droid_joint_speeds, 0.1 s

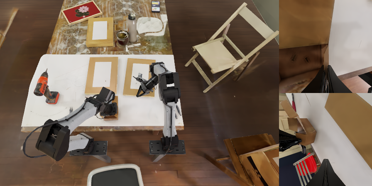R joints 7 132 95 -81 -49 -37, 320 -62 68, -41 71 -58, 30 -49 -82, 0. L joints -27 72 37 -36 12 -32, 207 83 67, 18 -34 -92, 1 -94 34, 6. Camera -160 -49 1002, 47 -2 -88, -2 -100 2

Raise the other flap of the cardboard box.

[0.00, 0.00, 0.00, 0.00, 0.00, 0.00, 1.00, -0.68, 0.74, 0.70, -0.74, -0.90, -0.50, 0.95]
